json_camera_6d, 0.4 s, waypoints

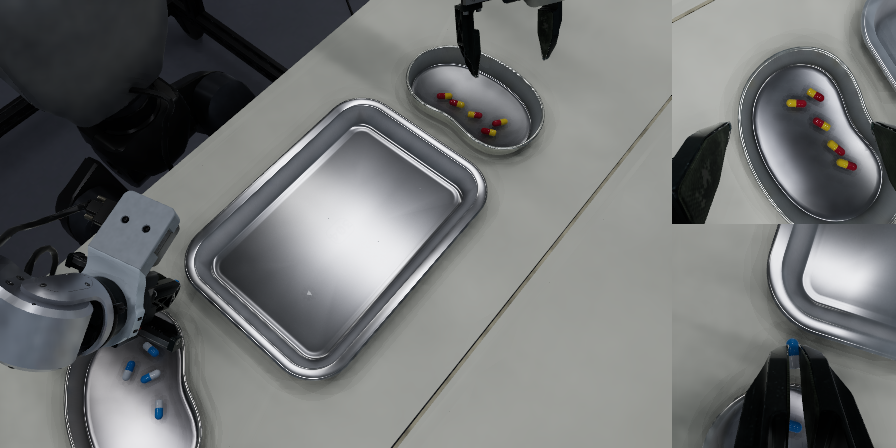R -160 60 529, 22 -5 97, 91 38 -19, 6. L 191 -181 603, 18 86 47, -95 28 -14, 81. Camera 549, -1 -44 -90
{"right": {"position": [-0.160, 0.060, 0.529], "rotation": [0.357, -0.925, -0.128, 0.908, 0.376, -0.187], "gripper": 0.006}, "left": {"position": [0.191, -0.181, 0.603], "rotation": [0.251, 0.423, -0.871, -0.951, 0.276, -0.141], "gripper": 0.081}}

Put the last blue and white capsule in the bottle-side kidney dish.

{"right": {"position": [-0.197, 0.100, 0.522], "rotation": [0.425, -0.896, -0.127, 0.869, 0.444, -0.219], "gripper": 0.000}, "left": {"position": [0.191, -0.181, 0.603], "rotation": [0.249, 0.424, -0.871, -0.951, 0.275, -0.139], "gripper": 0.082}}
